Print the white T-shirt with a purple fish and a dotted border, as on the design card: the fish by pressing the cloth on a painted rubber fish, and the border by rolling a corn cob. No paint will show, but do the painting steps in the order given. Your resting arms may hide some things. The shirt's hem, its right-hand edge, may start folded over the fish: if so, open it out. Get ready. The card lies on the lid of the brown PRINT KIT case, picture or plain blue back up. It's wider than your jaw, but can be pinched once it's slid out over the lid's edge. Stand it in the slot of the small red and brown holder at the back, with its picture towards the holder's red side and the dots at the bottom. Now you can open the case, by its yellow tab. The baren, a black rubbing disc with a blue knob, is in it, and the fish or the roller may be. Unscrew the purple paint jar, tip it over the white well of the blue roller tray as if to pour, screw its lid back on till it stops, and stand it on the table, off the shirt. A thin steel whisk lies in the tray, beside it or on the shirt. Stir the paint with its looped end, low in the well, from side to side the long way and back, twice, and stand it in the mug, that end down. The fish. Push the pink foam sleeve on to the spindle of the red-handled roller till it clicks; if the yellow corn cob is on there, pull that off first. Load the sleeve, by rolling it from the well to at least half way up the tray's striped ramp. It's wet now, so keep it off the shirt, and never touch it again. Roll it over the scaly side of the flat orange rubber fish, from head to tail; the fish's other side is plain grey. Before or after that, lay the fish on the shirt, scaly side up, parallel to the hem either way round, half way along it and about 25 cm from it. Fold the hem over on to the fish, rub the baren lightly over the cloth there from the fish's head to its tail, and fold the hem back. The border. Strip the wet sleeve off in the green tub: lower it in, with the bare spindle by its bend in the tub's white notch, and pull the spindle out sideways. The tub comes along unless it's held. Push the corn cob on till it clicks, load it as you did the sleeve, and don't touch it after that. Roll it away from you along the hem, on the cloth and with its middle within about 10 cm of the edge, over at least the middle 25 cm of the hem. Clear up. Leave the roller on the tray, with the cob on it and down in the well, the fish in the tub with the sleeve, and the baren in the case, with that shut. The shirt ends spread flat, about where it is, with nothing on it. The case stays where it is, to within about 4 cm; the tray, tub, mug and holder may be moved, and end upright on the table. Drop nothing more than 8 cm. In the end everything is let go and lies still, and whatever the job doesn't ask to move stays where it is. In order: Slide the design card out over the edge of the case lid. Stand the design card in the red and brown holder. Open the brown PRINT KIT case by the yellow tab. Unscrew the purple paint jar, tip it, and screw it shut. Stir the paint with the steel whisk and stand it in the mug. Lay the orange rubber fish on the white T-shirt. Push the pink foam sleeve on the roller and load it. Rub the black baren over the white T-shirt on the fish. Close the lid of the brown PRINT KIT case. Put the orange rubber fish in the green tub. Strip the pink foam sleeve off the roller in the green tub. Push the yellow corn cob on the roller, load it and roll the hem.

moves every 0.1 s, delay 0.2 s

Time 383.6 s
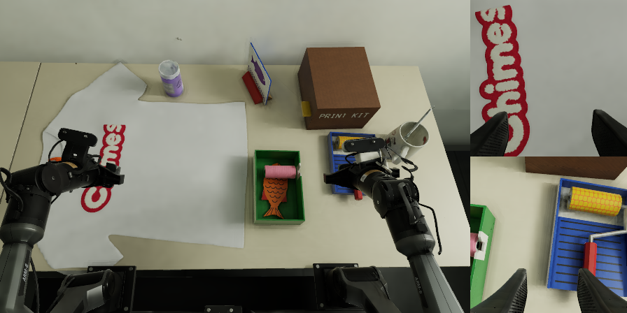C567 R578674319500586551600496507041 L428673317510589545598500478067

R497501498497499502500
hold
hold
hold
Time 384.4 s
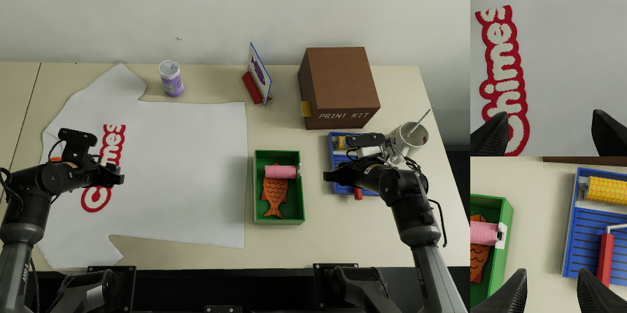C567 R576673318495589546600500509041 L428673317510589545598500478067

hold
hold
hold
hold
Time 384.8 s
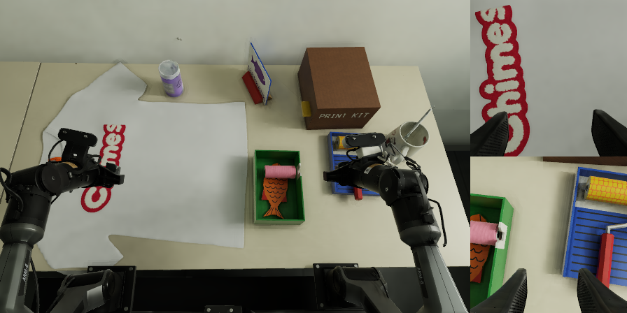C567 R576673318495589546600501509041 L428673317510589545598500478067

hold
hold
hold
hold
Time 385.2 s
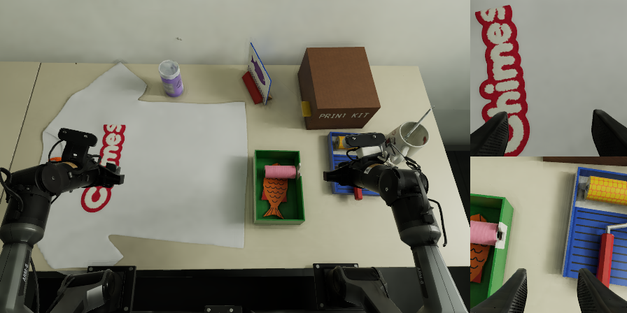C567 R576673318495589546600501509041 L428673317510589545598500478067

hold
hold
hold
hold
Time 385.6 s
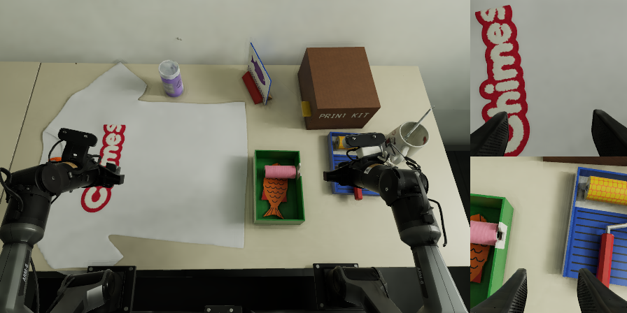C567 R576673318495589546600501509041 L428673317510589545598500478067

done
